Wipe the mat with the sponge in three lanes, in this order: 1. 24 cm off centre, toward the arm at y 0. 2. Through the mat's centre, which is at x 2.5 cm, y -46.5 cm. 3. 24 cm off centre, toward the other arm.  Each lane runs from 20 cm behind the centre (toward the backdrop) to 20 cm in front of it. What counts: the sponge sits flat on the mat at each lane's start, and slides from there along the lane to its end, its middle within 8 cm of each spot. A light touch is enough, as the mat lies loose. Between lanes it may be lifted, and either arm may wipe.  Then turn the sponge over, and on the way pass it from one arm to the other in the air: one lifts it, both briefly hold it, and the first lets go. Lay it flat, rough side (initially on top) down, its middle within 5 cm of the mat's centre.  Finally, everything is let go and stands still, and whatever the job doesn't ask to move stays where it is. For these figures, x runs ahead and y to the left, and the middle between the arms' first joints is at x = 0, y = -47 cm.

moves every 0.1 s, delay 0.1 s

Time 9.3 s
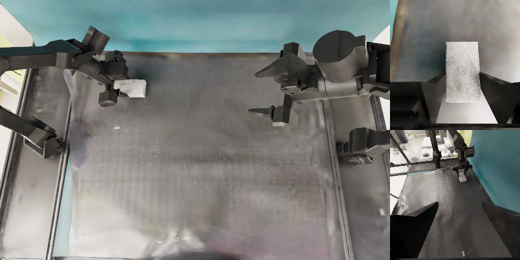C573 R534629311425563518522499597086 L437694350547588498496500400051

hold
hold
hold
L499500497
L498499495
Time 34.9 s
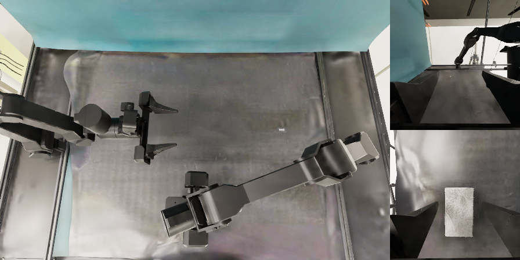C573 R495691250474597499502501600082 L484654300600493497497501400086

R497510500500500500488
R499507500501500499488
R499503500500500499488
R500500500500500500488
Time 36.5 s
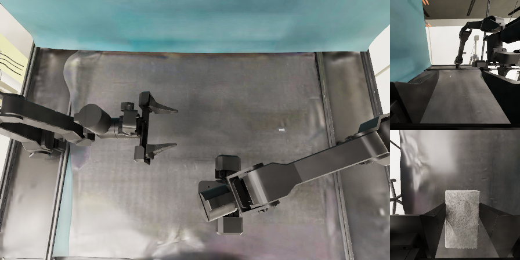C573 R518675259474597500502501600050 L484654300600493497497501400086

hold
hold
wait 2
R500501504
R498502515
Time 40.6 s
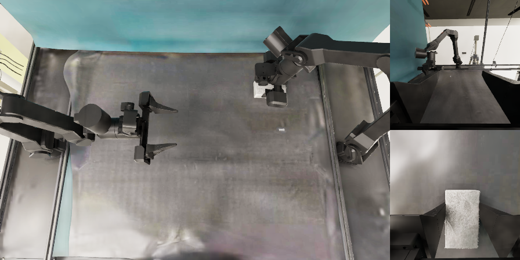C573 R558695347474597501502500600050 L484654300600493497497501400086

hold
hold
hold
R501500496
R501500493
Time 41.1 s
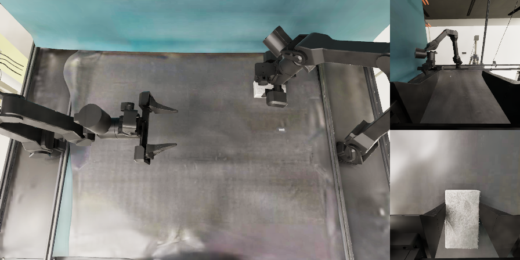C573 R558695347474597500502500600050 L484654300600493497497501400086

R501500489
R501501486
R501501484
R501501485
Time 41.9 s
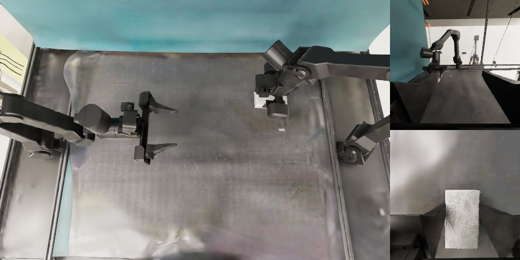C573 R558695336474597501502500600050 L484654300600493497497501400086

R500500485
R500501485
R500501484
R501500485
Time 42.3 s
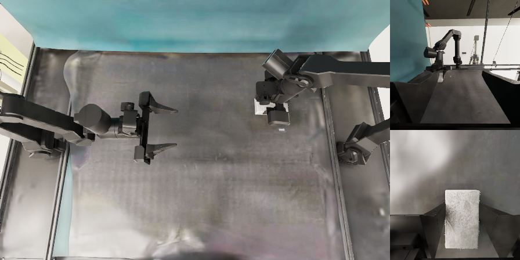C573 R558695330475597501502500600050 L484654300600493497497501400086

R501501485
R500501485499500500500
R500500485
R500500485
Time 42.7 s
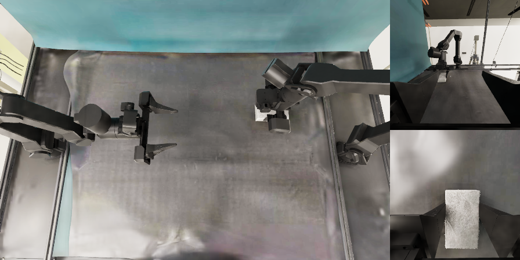C573 R558695324474597500502500600050 L484654300600493497497501400086

R501501484
R501501485
R501501485
R500500485
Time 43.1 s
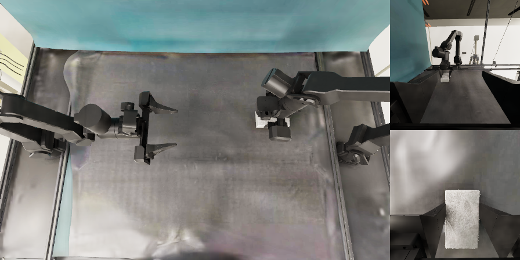C573 R558695317475597500502500600050 L484654300600493497497501400086

R500500485
R500500485
R501501485
R500501486
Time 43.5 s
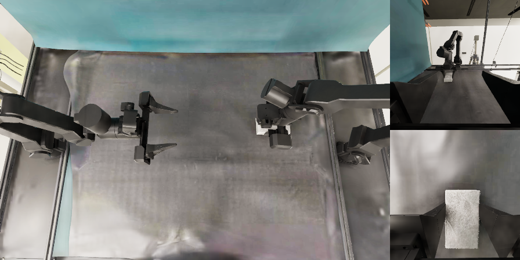C573 R558695312475597501502500600050 L484654300600493497497501400086

R501501485
R500500485
R500500485499500500500
R500500485
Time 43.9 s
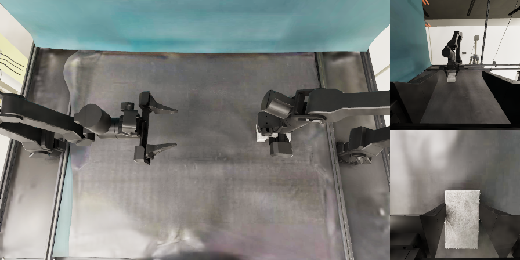C573 R557695306475597501501500600050 L484654300600493497497501400086

R501500485
R500500485
R501501486
R501501486
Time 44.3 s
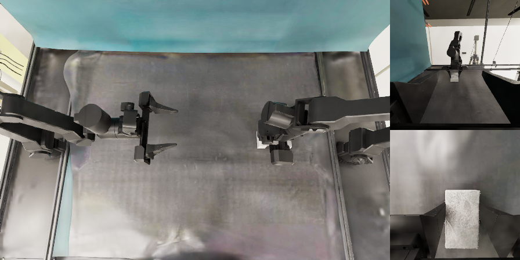C573 R557695301475597500501500600050 L484654300600493497497501400086

R500500485
R500500485
R501500485
R501500486
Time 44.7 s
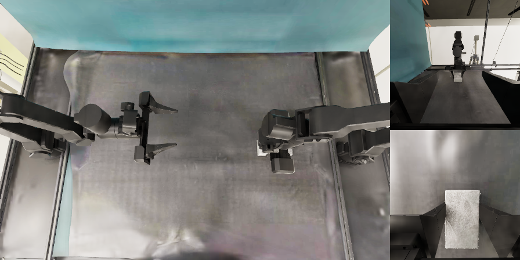C573 R557695295475597501501500600050 L484654300600493497497501400086

R500500485
R500501485
R500500485499500500500
R500500485
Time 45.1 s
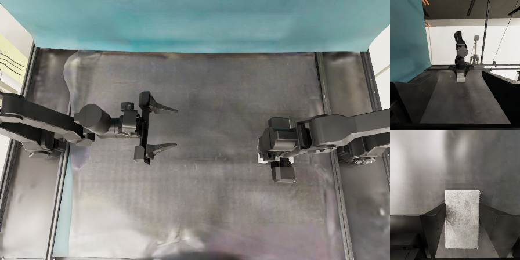C573 R557695288475597500501500600050 L484654300600493497497501400086

R500500486
R500500486
R499500485
R500501485
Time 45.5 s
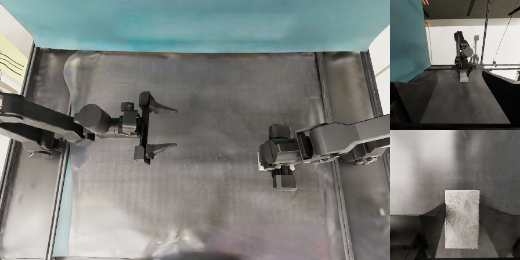C573 R557695282475597500501500600050 L484654300600493497497501400086

R500500485
R500500485
R499500485
R500500486
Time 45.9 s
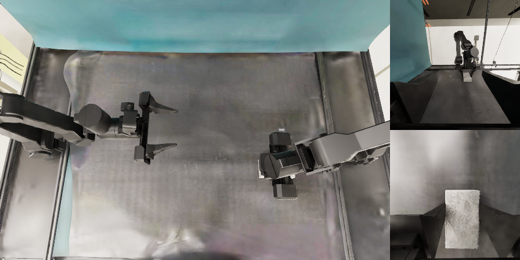C573 R557695277475597500501500600050 L484654300600493497497501400086

R500500486
R500500485
R500500485
R500500485499501500500
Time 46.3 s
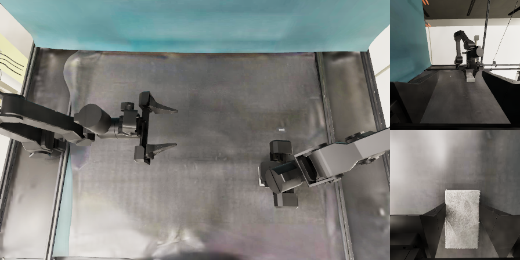C573 R557695271475597501501500600050 L484654300600493497497501400086

R499500485
R500500486
R500500485
R500500485
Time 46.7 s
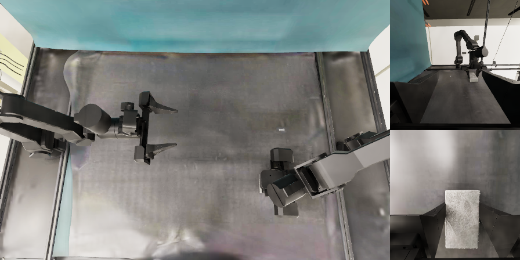C573 R557695265475597500502500600050 L484654300600493497497501400086

R499500485
R499500486
R500500486
R500500485
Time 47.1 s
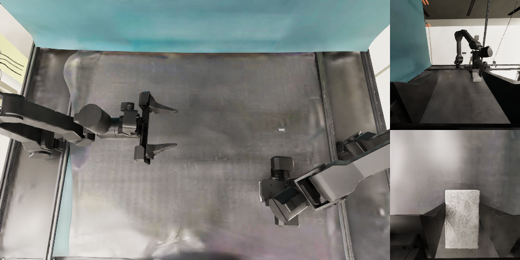C573 R557695260475597501502500600050 L484654300600493497497501400086

R500500485
R500500485
R499500485
R499500485
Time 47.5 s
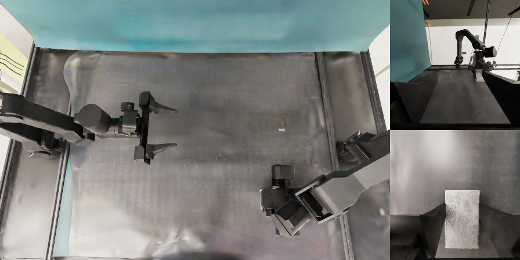C573 R556695254475597501502500600050 L484654300600493497497501400086

R500500485
R500499486
R495489498499500503500
R490479510499500507500
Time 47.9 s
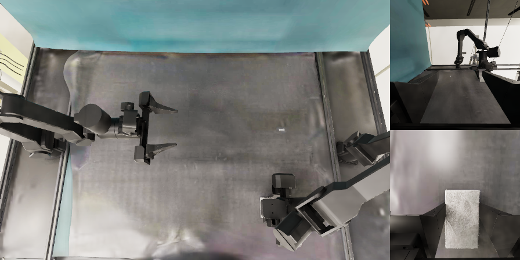C573 R556694249474597500502500600050 L484654300600493497497501400086

R483475523500500514500
R479476529501500519500
R473475534501500521500
R470472537501500521500
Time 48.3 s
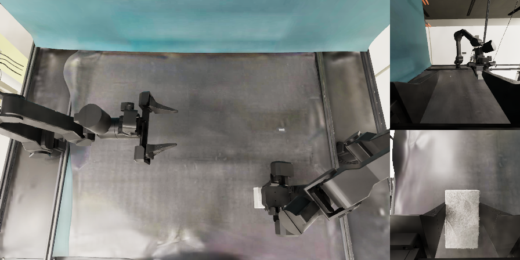C573 R548685259453588500502501600050 L484654300600493497497501400086

R468471538501501521500
R467471537501500521500
R466471535501500521500
R465470534501500521500
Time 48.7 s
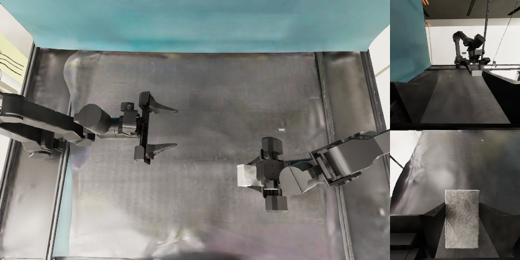C573 R534674274430571501501500600050 L484654300600493497497501400086

R464470532501500522500
R463470532501500522500
R462470530501500521500
R461471528501500520500
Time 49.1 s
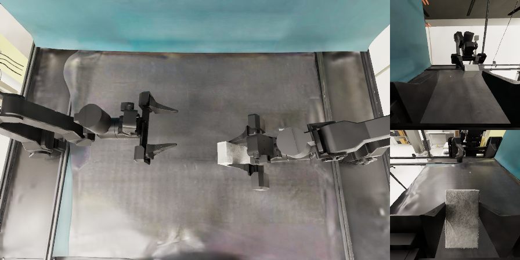C573 R517662288410544501502500600050 L484654300600493497497501400086

R459469524501501521500
R457469521501500522500
R458471518500500522500
R459472515500500522500
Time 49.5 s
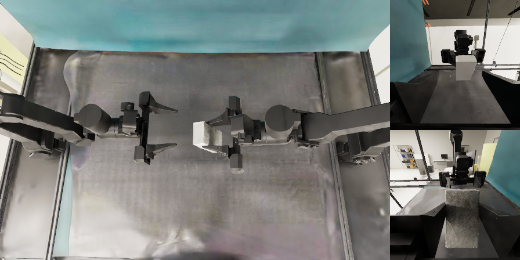C573 R499651296401516502502500600050 L484654300600493497497501400086

R464476509501500520500
R468478506501500520500
R477484503501500518500
R483488501500500516500
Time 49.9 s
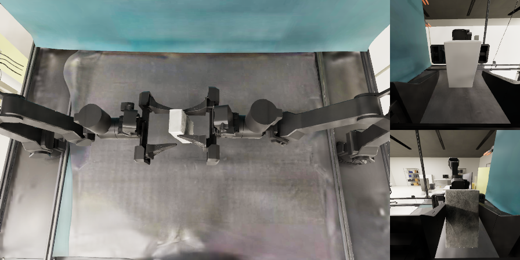C573 R487644299401490502502499600050 L484654300600493497497501400086

R491493500500500509500
R497498501500500503500
hold
hold
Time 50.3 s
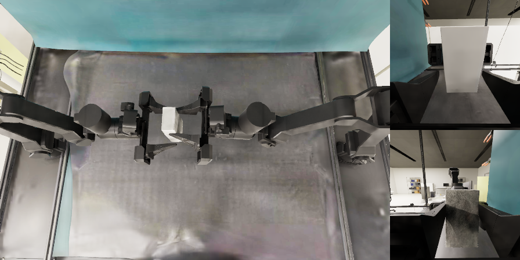C573 R485643299401484502502499600050 L484654300600493497497501400083

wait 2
L500500499500500499494
L500500500500500500494
L500499500500500500488
L500500500500500500488
L500499500500500500488
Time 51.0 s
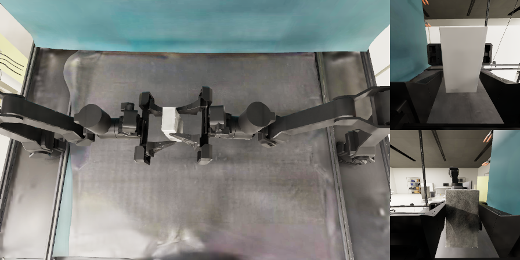C573 R485643299401484502502499600050 L484654300600493497497501400063

L500499500500500500488
L500500500500500500488
L500500500500500500488
L500500500500500500488
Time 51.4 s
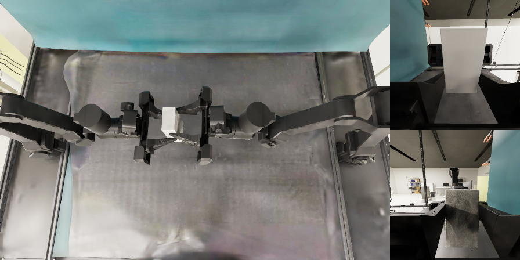C573 R485643299401484502502499600050 L484654300600493497497501400053

L500500500500500500488
L500500500500500500488
L500500500500500500494
L500500500500500500494
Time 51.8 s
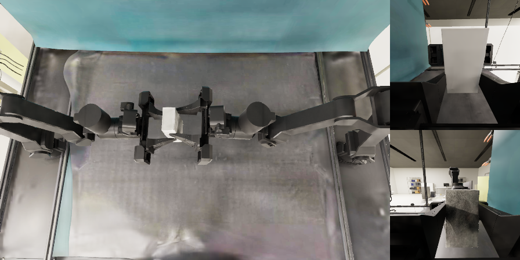C573 R485643298401484502502499600050 L484654300600493497497501400050

L500500500500500500494
L500500500500500500504
R500500499500500500537
R500500500500500500537
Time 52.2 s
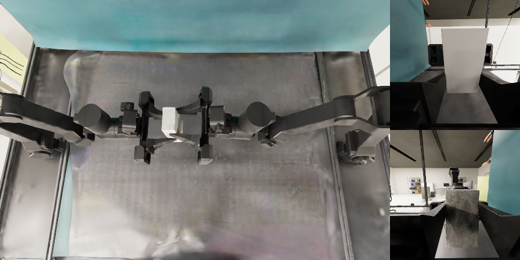C573 R485643299401484502502499600072 L484654300600493497497501400050

R500499499500500500525
hold
R506497499500500497500 L502506500500500507500
R511497500500500495500 L503512500500500513500
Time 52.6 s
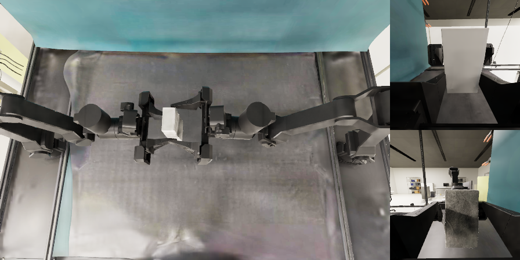C573 R486643298401486502502499600086 L484654300600495497497501400050

R514497500500500493500 L504516500501500517500
R514498500500500493500 L504514499501500517500
R515496499500500493500 L504514500501500517500
R515497500500500493500 L504515500500500517500
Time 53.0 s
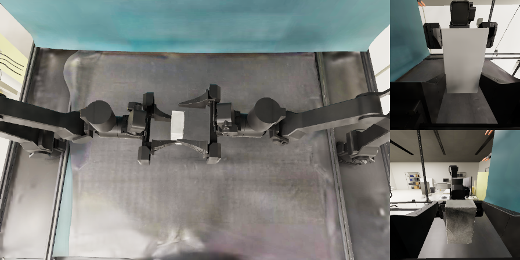C573 R492641298400496502502500600086 L486661300597523497496501400050

R514497499500500493500 L503514500500500517500
R514497499500500493500 L503514500501500517500
R514497499500500493500 L503514500501500517500
R515497500500500493500 L503515501501500517500
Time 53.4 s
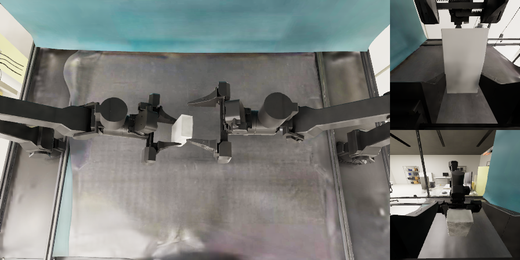C573 R497640298400505502502500600086 L486665300590543497496501400050

R515498500500500492500 L504515500500500517500
R515497500500500492500 L504515500500500517500
R514497499500500493500 L503514500500500517500
R514496499500500493500 L503514500501500517500
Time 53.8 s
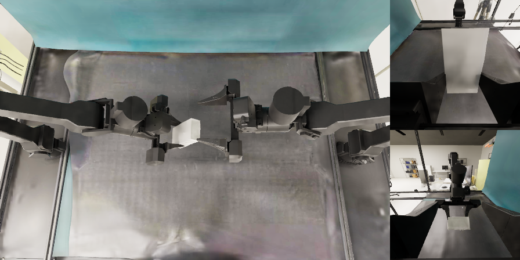C573 R503639298401515502502500600086 L488670300578563497496500400050

R514496500500500493500 L503515500501500517500
R515496500500500493500 L503515500501500516500
R515497500500500493500 L502514500501500517500
R514497499500500493500 L503514500501500517500
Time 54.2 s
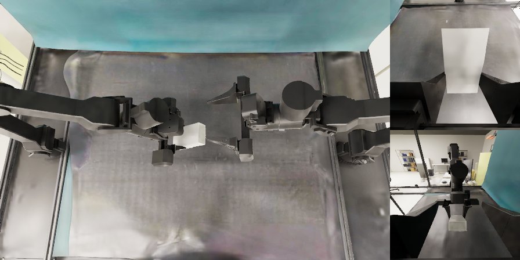C573 R510637298404526502502500600086 L489676300558581498496500400050

R514497499500500493500 L503515500500500517500
R514496499500500493500 L502516500500500517500
R514496500500500493500 L502515500501500517500
R514496499500500494500 L503513500501500516500
